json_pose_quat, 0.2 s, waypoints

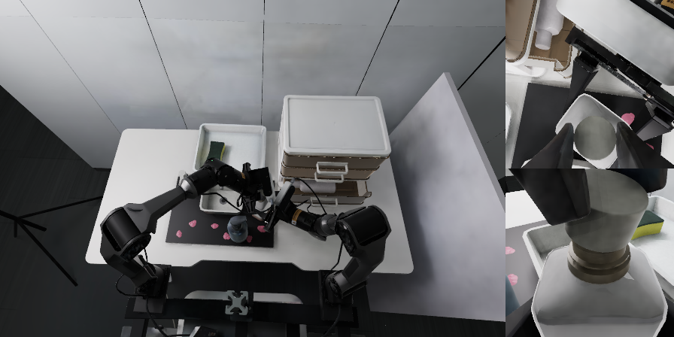R 252 -50 131, 47 82 -34, 87 -49 2, 67. L 252 -49 210, 8 -51 -86, -99 -16 0, 31. Camera -86 -45 1047, 46 3 -89, 4 -100 -1
{"right": {"position": [0.252, -0.050, 0.131], "rotation": [0.283, -0.702, -0.420, -0.501], "gripper": 0.067}, "left": {"position": [0.252, -0.049, 0.210], "rotation": [0.173, 0.732, -0.626, 0.206], "gripper": 0.031}}

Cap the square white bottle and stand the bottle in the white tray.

{"right": {"position": [0.253, -0.052, 0.131], "rotation": [0.284, -0.707, -0.417, -0.495], "gripper": 0.057}, "left": {"position": [0.252, -0.047, 0.204], "rotation": [0.214, 0.718, -0.613, 0.251], "gripper": 0.020}}
